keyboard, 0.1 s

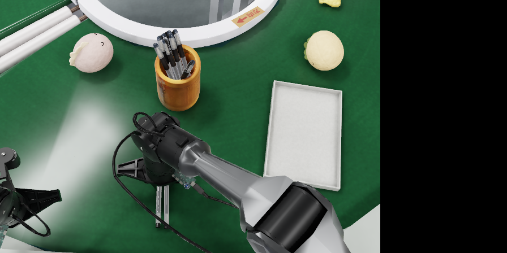R -40 837 298, 0 100 -1, -100 0 -1, 25. L -294 774 221, -12 97 23, -95 -5 -29, 9. Camera 850, 2 89 45, 100 -2 0

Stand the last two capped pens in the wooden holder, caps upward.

R> f1 x8
